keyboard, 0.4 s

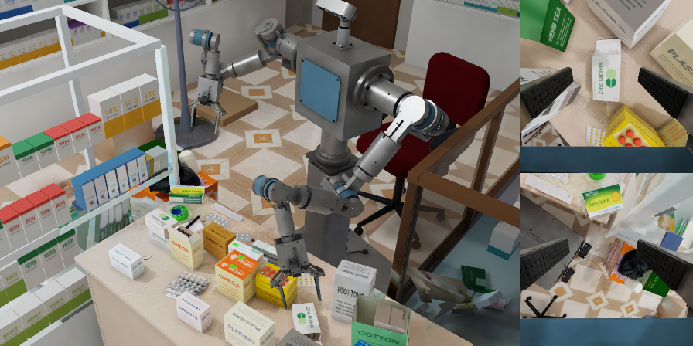R -221 1087 1890, -16 97 -16, -93 -9 36, 93. L 125 1206 1090, 21 95 -25, -98 19 -12, 93. Camera 1322, 0 56 83, 100 0 0

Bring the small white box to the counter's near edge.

R> d35 f23 s75 e19 l3 x9 L> d3 f16 s3 j1
